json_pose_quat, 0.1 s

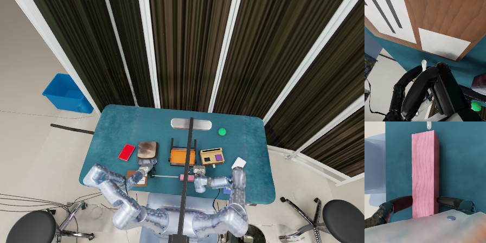R 297 -74 28, -35 32 -88, 93 0 -37, 36, tips -11 92 122, -24 122 145, -25 78 85, -39 80 71, -56 81 63. L 294 213 11, -22 -75 -63, 93 2 -36, 5, tips 27 97 113, 53 107 136, 40 78 77, 54 79 64, 69 81 54. Camera -84 1 1346, 54 3 -84, 8 -100 2
{"right": {"position": [0.297, -0.074, 0.028], "rotation": [0.246, -0.705, -0.665, 0.019], "gripper": 0.036, "thumb": [-0.011, 0.092, 0.122], "index": [-0.024, 0.122, 0.145], "middle": [-0.025, 0.078, 0.085], "ring": [-0.039, 0.080, 0.071], "little": [-0.056, 0.081, 0.063]}, "left": {"position": [0.294, 0.213, 0.011], "rotation": [0.169, 0.576, 0.695, -0.397], "gripper": 0.005, "thumb": [0.027, 0.097, 0.113], "index": [0.053, 0.107, 0.136], "middle": [0.040, 0.078, 0.077], "ring": [0.054, 0.079, 0.064], "little": [0.069, 0.081, 0.054]}}

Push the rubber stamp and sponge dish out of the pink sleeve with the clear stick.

{"right": {"gripper": 0.020}, "left": {"gripper": 0.000}}
